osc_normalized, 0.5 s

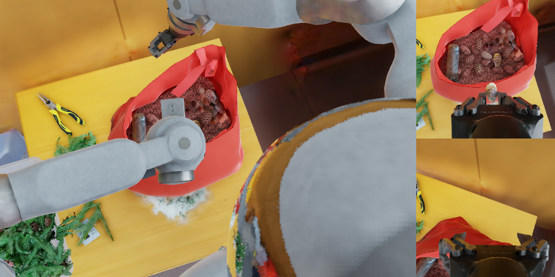R 658 -68 242, 30 9 -95, 30 -95 0, 97. L 385 -1 253, 30 -12 -95, -26 -96 4, 22. Camera 10 80 1289, 35 -13 -93, -34 -94 0

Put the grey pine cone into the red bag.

[0.000, 0.000, 0.000, 0.000, 0.000, 0.000, -0.92, 0.295, -0.080, -0.167, -0.010, -0.026, 0.059, 0.80]
